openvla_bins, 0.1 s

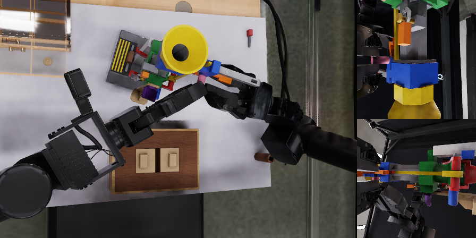R 66 -73 653, -75 -23 -62, -25 97 -6, 15. L 31 -53 609, 83 -48 27, 31 0 -95, 13. Camera 876, 30 -4 -95

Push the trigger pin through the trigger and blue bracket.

130 128 129 128 128 128 42 128 128 128 128 128 128 0
